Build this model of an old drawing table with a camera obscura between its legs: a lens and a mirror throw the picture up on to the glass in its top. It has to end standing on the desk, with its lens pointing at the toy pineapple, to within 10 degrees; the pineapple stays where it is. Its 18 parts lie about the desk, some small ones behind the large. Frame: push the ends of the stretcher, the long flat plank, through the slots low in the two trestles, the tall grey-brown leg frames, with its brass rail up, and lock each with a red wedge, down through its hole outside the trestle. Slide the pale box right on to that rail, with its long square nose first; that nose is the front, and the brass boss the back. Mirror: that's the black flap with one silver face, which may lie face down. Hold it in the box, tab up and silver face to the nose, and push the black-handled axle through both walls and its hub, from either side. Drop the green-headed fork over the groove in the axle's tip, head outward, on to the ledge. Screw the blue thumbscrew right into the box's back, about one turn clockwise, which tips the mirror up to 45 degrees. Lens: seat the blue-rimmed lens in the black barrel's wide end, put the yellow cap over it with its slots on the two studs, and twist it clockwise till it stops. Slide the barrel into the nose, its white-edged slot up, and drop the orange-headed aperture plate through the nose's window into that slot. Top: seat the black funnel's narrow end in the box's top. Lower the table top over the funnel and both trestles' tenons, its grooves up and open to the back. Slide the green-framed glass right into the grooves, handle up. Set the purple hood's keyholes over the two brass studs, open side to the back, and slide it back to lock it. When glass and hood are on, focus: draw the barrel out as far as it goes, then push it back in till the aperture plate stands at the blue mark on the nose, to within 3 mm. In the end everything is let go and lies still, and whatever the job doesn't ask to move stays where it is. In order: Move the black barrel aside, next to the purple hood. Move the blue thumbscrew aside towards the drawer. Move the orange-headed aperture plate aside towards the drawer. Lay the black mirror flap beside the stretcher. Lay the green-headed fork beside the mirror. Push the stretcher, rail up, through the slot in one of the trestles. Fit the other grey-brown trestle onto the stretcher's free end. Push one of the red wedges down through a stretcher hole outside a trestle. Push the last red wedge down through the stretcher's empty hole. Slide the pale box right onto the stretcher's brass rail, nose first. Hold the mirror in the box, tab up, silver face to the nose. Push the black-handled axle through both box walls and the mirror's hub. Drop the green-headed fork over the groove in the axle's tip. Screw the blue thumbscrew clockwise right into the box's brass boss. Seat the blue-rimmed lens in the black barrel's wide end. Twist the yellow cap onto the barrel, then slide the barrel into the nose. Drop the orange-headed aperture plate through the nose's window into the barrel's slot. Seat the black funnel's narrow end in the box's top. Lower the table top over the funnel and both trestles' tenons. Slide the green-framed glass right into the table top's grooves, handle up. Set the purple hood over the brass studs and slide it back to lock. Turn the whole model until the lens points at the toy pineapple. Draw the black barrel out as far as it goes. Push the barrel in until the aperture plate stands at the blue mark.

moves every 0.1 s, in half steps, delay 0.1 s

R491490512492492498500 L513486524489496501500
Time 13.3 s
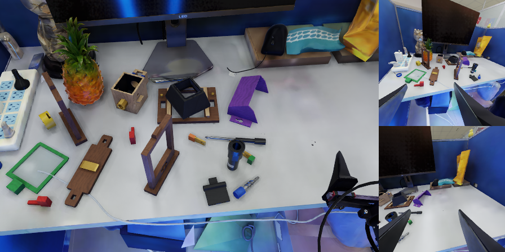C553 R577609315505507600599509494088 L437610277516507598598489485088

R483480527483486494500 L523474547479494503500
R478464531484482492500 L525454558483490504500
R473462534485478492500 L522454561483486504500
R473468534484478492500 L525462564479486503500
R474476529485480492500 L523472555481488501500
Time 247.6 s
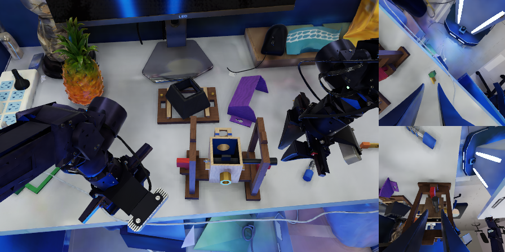C553 R547626326462592501497499400024 L475642310534594497442519421026

L468524502467470485500
L478518497475480492500
L484514496475480494500
L488514499475480492500
L484516500475478492500
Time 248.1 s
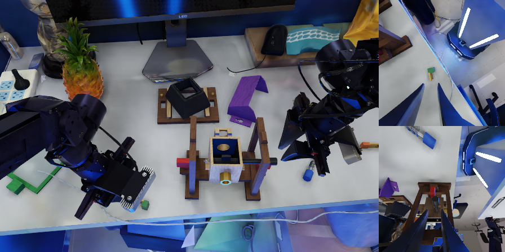C553 R547626326462592501497500400024 L473644313544589491456513411026

L485514500475480492500
L492510500477482492500
L494510500477482492500
L492508498479484495500
L491508494482488498500
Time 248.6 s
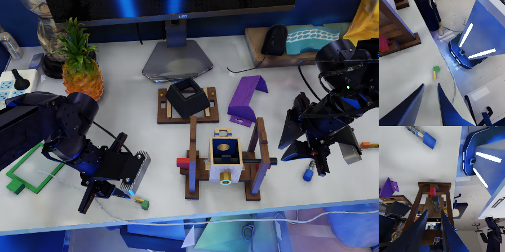C553 R547626326462592501497500400024 L473645316553584487468506405026

L490508489487494501500
L489508487489498503500
L489508487491498504500
L489508487491498504500
L489508487491498504500
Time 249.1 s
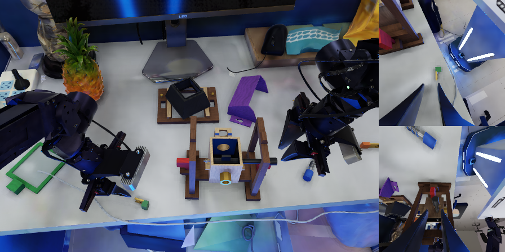C553 R547626326462592501497500400024 L473645316554583486470503405026

L490506489493498502500
L493504494
L495504497
hold
hold
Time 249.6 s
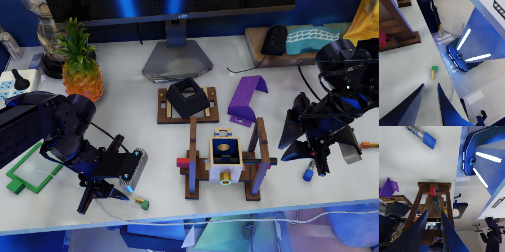C553 R547626326462592501497500400024 L472646315553583484471500404026

hold
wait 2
L507510498
L511520497
L515522498
L516520500
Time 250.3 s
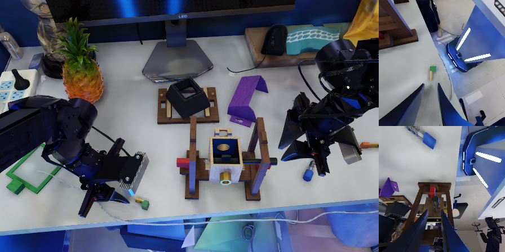C553 R547626326462592501497500400024 L473649314553583484471500404026

L515516500
L510510501
L508510500
L508512500
L511516499
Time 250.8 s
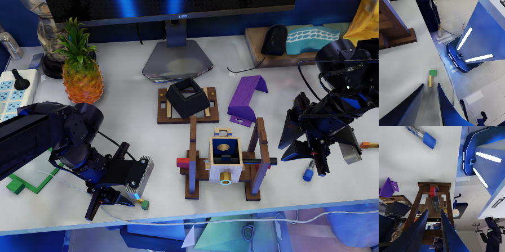C553 R547626326462592501497500400024 L475652313553583484471500404026

L511514499
L508508500500500500474
L506502501500500500474
L504502501500500500487
L504500501
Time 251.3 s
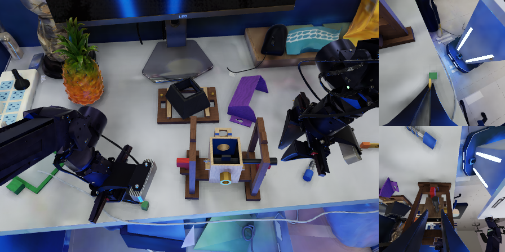C553 R547626326462592501497500400024 L476653313553583484471499404004

L504500501
hold
hold
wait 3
R503494497506486501510 L501476504502498499497
R504490491514470503510 L500452506
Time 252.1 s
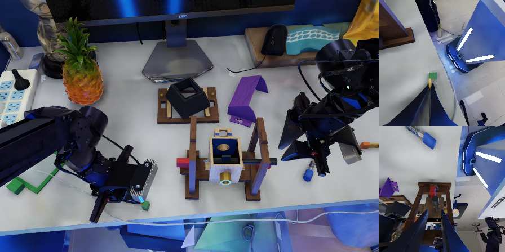C553 R547626326462592501499500400028 L476653313553583484471500404004

R503486488517464504508 L499428518508492492497
R499484487517466506500 L501418527512488486497
R499488489513470505500 L500424531513486483497
R498488491513472505500 L502424533513486481497
R498488491513472505500 L503422536516484479497
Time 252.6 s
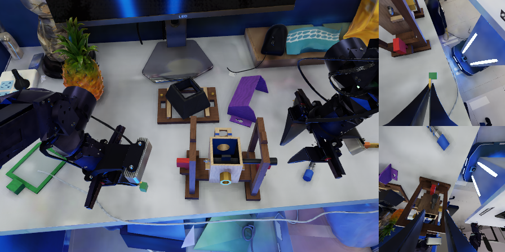C553 R548623325459591502523513403036 L476638319559580495479509403004

R496486491513472505500 L505420538516486479497
R496486491513472505500 L505418538516486477497
R494486490515470506500 L503418538514488477497
R494486492515472506500 L503418538516488477497
R494486492515472506500 L505418538516490477497
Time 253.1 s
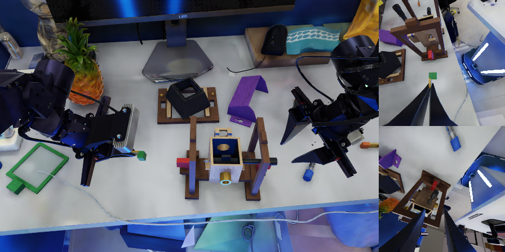C553 R548620324456590504542524413036 L476623328569571511492522403004

R494486492515472506500 L505416538516490477497
R492486492515472506500 L503416538516492479497
R489484493515472506500 L501414535516492479497
R489484493515470506500 L501414535516494477497
R489484493515472506500 L501418535516494479497
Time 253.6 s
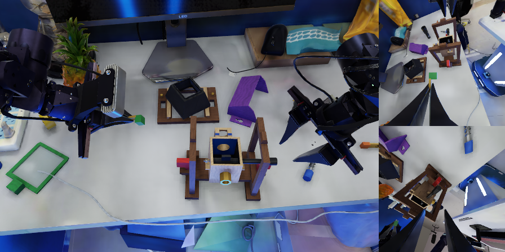C553 R548618322454589504559534426036 L477607337577559523503533406004

R489482495517472506500 L501416535516496479497
R486482497517472506500 L503418536516498479497
R486482497517472506500 L501424535514498479497
R486480497519468507500 L501452521510498486497
R483476496523462508500 L500478506504500493497
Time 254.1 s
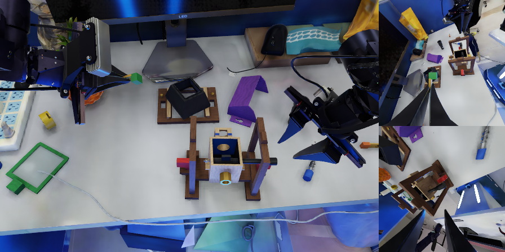C553 R546615322451587505571543445036 L477592345583546532511542410004

R480474497525458508500 L500490500
R478474497525458506500 L500490498
R478474498527460507500 L500490498
R476474498527460509500 L500490498
R475472500527460509500 L498492500
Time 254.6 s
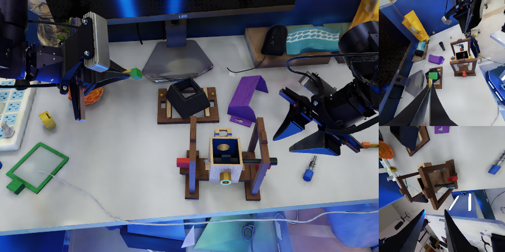C553 R543611322447584505582553477036 L477591345583546531511542410004

R473474499527458509500 L498494500
R473474499527460507500 L498496500
R473476499527460507500
R473476499527460509500
R471476501527460509500
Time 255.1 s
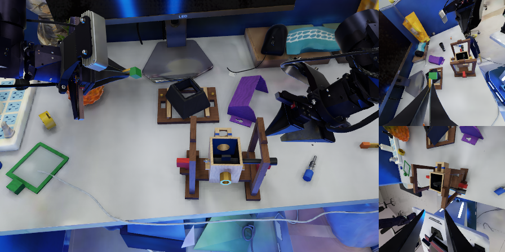C553 R538606323442582506581556514036 L477591345584545531511542410004

R471476501527460509500
R468476502527460507500
R468476502529460507500
R468476502529462509500
R468474504529462509500
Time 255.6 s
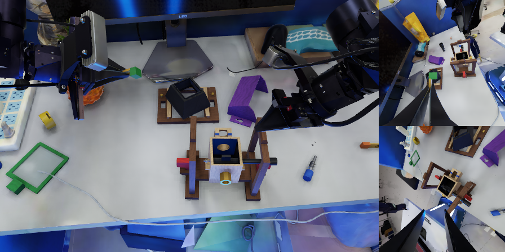C553 R532601324438579505569551551036 L477591345584545531511542410004

R467474506529462509500
R466476504529460509500
R468476504529462509500
R466476504531462510500
R466476504531462510500
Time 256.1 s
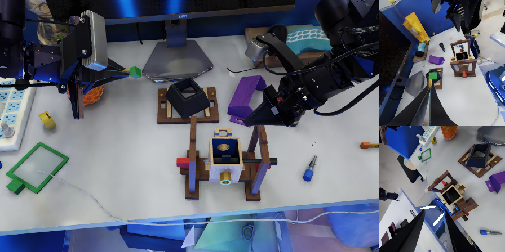C553 R527597325435576504552540576036 L477590345584545532511542410004

R466476506531462510500
R465476508531462510500
R465476508532462510500
R464476505532462510500
R464476505532464510500
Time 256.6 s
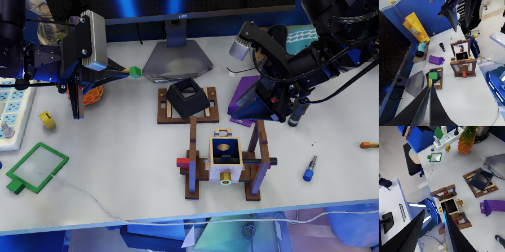C553 R521593327431573503527521594036 L477590345584545532511542410004

R464478505532464510500
R465478508532464510500
R465478508532464510500
R476484504521476507500
R477484502518478509500
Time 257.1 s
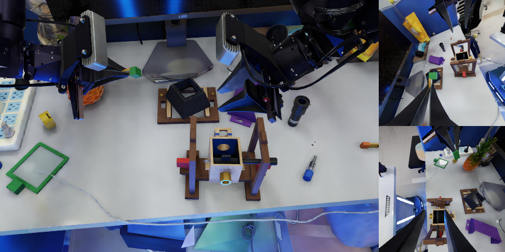C553 R515590329428570502502500600036 L477590345584545532511542410004

R477484502518478509500
R475484502518476509500
R482488499513484507500
R484488498513486507500
R482488499515484508500
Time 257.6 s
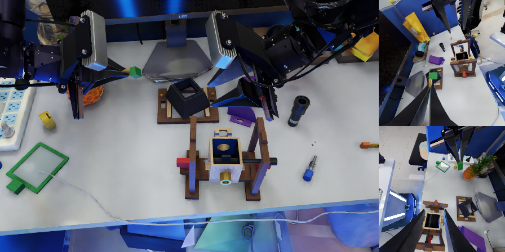C553 R512589331427568501490488599036 L477590345584545532511542410004

R479486503516480508500
R479486503516480508500
R484488498509488506500
R489490495502494507500
R491492496500496506500
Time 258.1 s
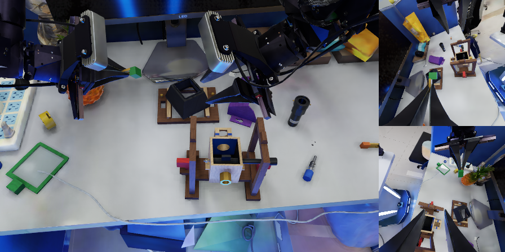C553 R509587332426567501482479596036 L477590345584545532511542410004

R493492496500496506500
R493492496500496506500
R493492496
R495496497
hold
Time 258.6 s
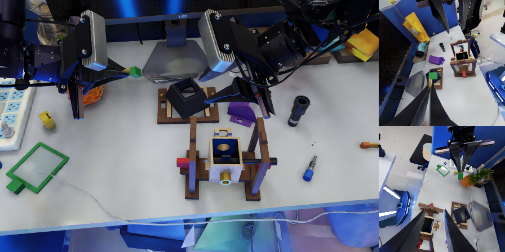C553 R509587331424565500481478596036 L477590345584545532511542410004

hold
hold
hold
R491494504512490501500
R480490507524478504500
R474490512532470506500
